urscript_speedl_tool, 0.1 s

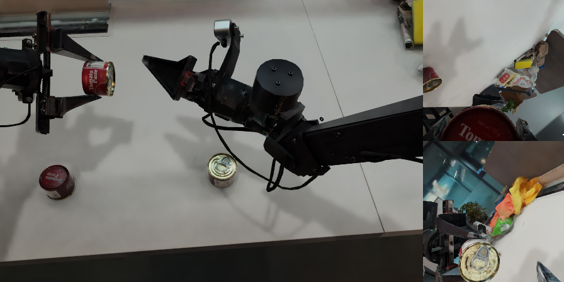R -77 400 407, -89 -10 45, 21 78 59, 87. L -183 420 405, 73 56 39, 5 -62 79, 52. Camera 609, 0 83 56, 100 0 0

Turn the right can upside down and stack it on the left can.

speedl(in_tool([-0.068, 0.021, -0.103, -0.40, -0.47, -0.40]), a=5) # right
rq_move(1) # right
speedl(in_tool([0.010, -0.084, -0.017, 0.37, 0.42, 0.51]), a=5) # left
rq_move(139) # left
